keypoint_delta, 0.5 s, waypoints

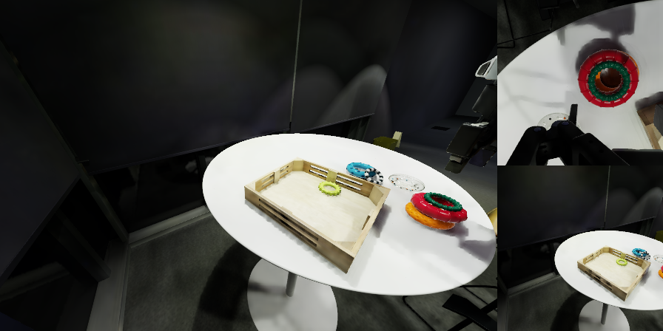R 465 186 298, 2 100 1, -97 2 -26, 77. Camera 333, -2 48 88, 100 4 0

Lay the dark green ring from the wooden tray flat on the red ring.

R499497496500501500492498496
